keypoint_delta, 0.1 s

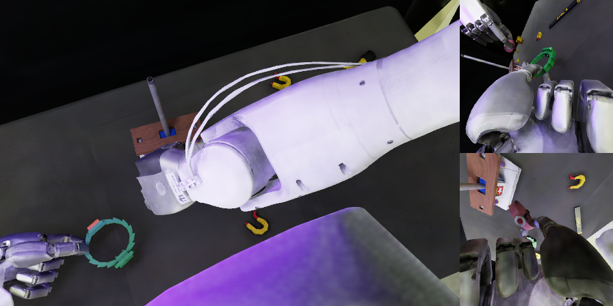R -84 653 199, 0 97 26, 100 0 -2, 14, tips -27 -85 196, -22 -103 193, -14 -76 99, 6 -79 90, 22 -88 79. L -244 711 117, 96 28 3, -29 94 17, 10, tips -40 86 192, -38 103 191, -18 73 100, 1 74 93, 22 80 85. Camera 789, 0 93 38, 100 0 0

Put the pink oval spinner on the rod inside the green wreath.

R490452511512500500485500502 L500500500503490498497510502i500500500r500500500
